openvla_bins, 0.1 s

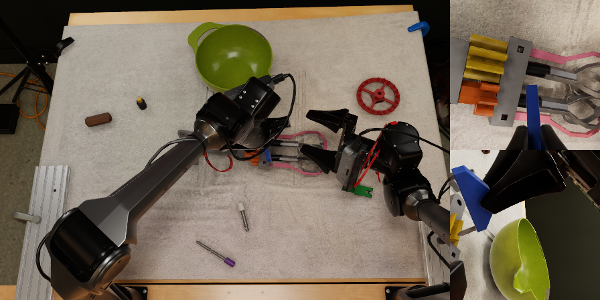R 170 -33 872, -87 -35 35, -1 -70 -72, 88. L 80 -19 908, 34 16 93, 90 -33 -28, 8. Camera 968, -7 -37 -93

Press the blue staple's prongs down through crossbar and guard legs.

131 127 128 121 129 134 225 129 127 129 138 122 137 0
